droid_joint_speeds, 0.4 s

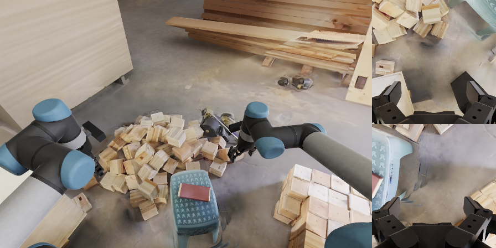R joints -175 -94 116 -114 -90 -14, 427 -218 496, 2 0 -100, 32 -95 1, 85. L joints -205 -118 115 -89 -90 17, 331 376 619, 3 -2 -100, -66 -75 0, 85. Camera -71 42 1226, 71 -2 -71, -5 -100 -2

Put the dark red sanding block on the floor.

[0.72, 0.58, 0.02, -0.59, 0.01, -0.82, 0.00, 0.00, 0.00, 0.00, 0.00, 0.00, 0.00, 0.00]
